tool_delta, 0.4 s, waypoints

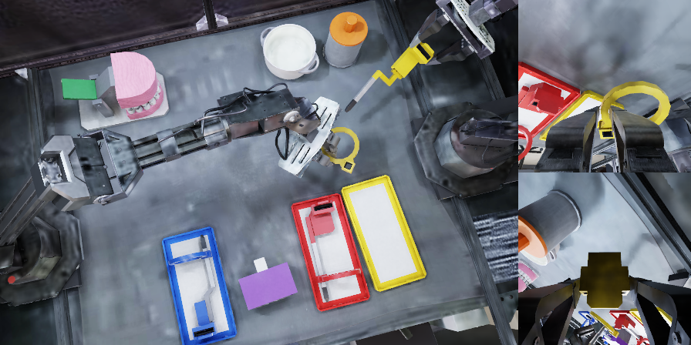R 329 761 446, -60 79 -14, 72 46 -52, 44. L 138 798 230, 43 90 -11, 53 -15 84, 8. Camera 887, 0 97 24, 100 1 0

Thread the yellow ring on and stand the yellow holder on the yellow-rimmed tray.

R487486495500501500456 L459463507486484531492
